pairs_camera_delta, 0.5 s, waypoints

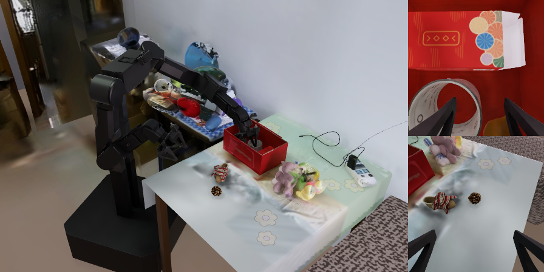R -107 72 1720, 76 64 9, -36 53 -77, 99. L 240 58 1999, 32 94 13, -80 34 -50, 58. Camera 1230, 0 -83 -56

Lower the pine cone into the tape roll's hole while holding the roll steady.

R: position x=+3 y=-6 z=+2 rotation rx=+0.0 ry=-0.6 rz=-1.1 grip=-1 | L: position x=-4 y=-45 z=-35 rotation rx=+0.1 ry=+0.8 rz=+0.8 grip=+2
